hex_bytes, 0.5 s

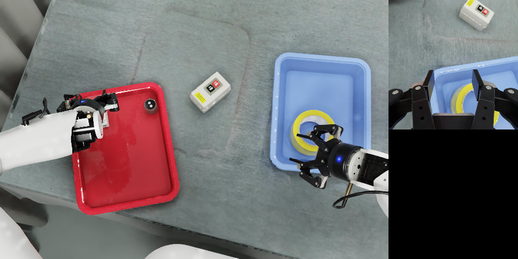R 237 1072 245, -56 73 38, 30 -25 92, 54. L -253 1132 390, -10 78 62, -99 0 -17, 63. Camera 1237, 0 97 26, 100 0 0

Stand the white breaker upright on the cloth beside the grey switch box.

80080080080080080062C9917FF9527ED81D7EF4B2
